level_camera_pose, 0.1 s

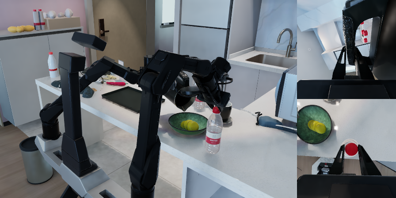R 271 428 932, 40 80 45, 74 1 -67, 30. L 158 371 1253, 90 0 44, -14 95 29, 17. Camera 644, 0 38 92, 100 0 0
R568607483540580545574501433030 L540593563590500544486595529017

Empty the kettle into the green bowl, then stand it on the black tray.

R568607483540580545574501433000 L536591570589500546490598518000
